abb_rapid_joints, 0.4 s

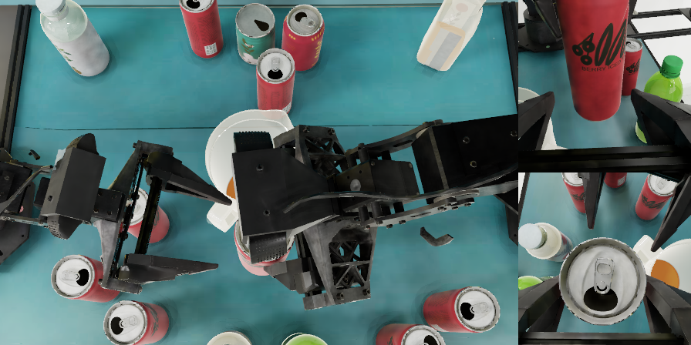R joints 11 -1 -4 0 60 0, -83 2 312, -9 57 -82, 99 17 1, 56. L joints -10 -21 50 1 -16 -1, -73 58 272, -17 -96 -21, -99 17 1, 64. Camera -165 6 807, 28 1 -96, 0 -100 -1
T_ROB_R: MoveAbsJ [10.7,-0.8,-4.0,0.0,59.5,-0.1], vmax, fine, tool0;
T_ROB_R: g_MoveTo 55.6;
T_ROB_L: MoveAbsJ [-10.1,-21.4,49.6,1.2,-16.4,-1.3], vmax, fine, tool0;
T_ROB_L: g_MoveTo 63.7;

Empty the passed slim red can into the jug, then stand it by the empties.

T_ROB_R: MoveAbsJ [10.8,-0.9,-3.7,0.1,59.4,-0.3], vmax, fine, tool0;
T_ROB_R: g_MoveTo 42.8;
T_ROB_L: MoveAbsJ [-10.5,-12.3,42.8,0.2,-18.9,-0.6], vmax, fine, tool0;
T_ROB_L: g_MoveTo 64.6;
